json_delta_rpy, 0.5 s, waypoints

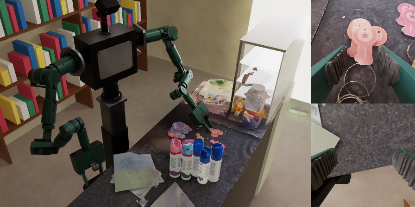R 456 -456 146, 22 -2 -97, 1 -100 2, 80. L 501 370 23, 64 20 -74, 30 -95 0, 45. Base. Camera 1412 -946 1281, -60 56 -56, 68 73 0

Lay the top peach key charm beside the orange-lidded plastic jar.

{"right": {"position": {"x": 0.2, "y": 0.1, "z": 0.2}}, "left": {"position": {"x": 0.0, "y": -0.4, "z": -1.0}, "rotation": {"roll": 0.1, "pitch": -0.1, "yaw": 0.0}, "grip": 0.50}, "base": {"forward": -0.3, "left": 0.0, "turn_left": 0.0}}
